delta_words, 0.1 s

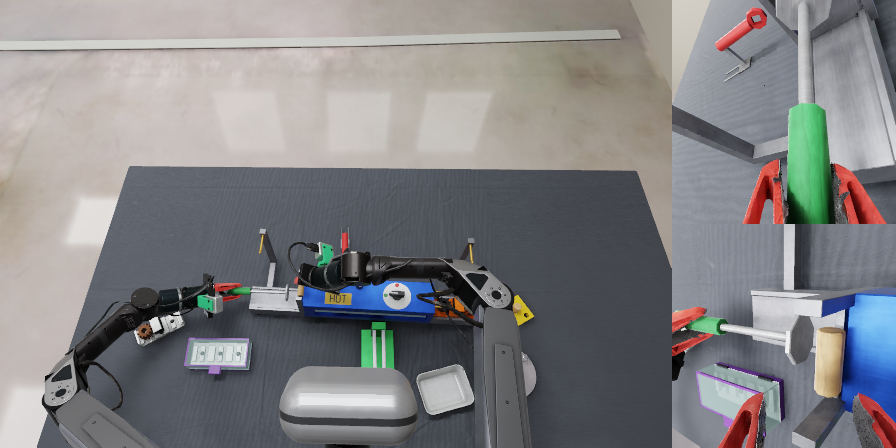R -104 1059 405, -54 82 20, 83 55 -4, 40. L -302 1143 419, 85 44 29, -4 61 -79, 18. Camera 1261, -2 88 48, 100 2 0

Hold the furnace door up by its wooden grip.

R right 1 up 5 tipaway 0 close 1 L right 0 close 18
